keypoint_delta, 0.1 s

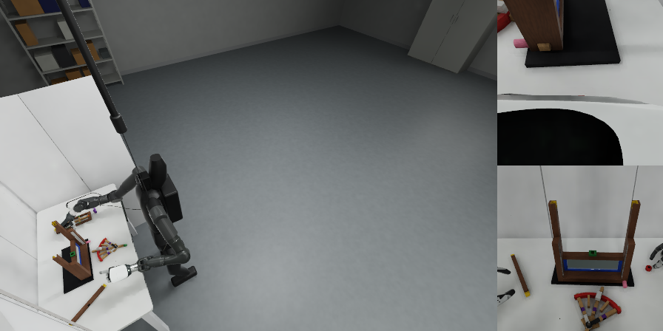R -1330 1645 905, 33 70 -63, -89 0 -46, 37, tips -60 124 174, -55 183 167, -41 122 106, -58 127 97, -85 124 93. L -879 1522 579, -88 44 17, -45 -68 -58, 46, tips -5 119 188, -5 185 181, 5 124 115, 24 130 113, 45 130 116. Camera 1692, 0 72 70, 100 0 0

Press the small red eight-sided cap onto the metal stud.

R500500498507499505494499497t500501500i500499500 L500500500498497497502503502t500500500
